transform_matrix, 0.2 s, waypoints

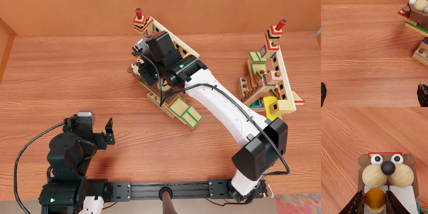R 415 86 221, 46 52 -72, 73 -68 -3, 18. L 225 239 215, 85 -5 -52, -5 -100 1, 96. Camera 60 34 796, 34 -1 -94, -3 -100 0
right matrix: 0.509 0.730 0.456 0.415 0.512 -0.683 0.521 0.086 0.692 -0.032 -0.721 0.221; gripper: 0.018
left matrix: 0.521 -0.050 0.852 0.225 -0.018 -0.999 -0.047 0.239 0.854 0.009 -0.521 0.215; gripper: 0.096

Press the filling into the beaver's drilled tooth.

right matrix: 0.506 0.732 0.457 0.417 0.513 -0.681 0.522 0.088 0.693 -0.030 -0.720 0.215; gripper: 0.000
left matrix: 0.517 -0.057 0.854 0.225 -0.019 -0.998 -0.055 0.239 0.856 0.012 -0.517 0.215
